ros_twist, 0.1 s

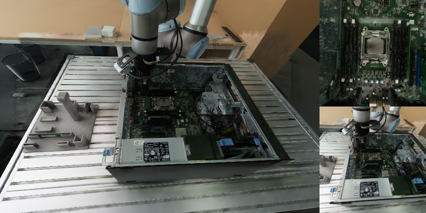R 330 -126 111, 0 -1 -100, 100 -1 0, 50. Camera 740 -135 511, -62 12 -77, 9 99 8

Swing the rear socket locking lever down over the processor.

twist: {linear: {x: 0.002, y: 0.004, z: -0.037}, angular: {x: 0.00, y: 0.00, z: 0.00}}
gripper: {position: 0.066}
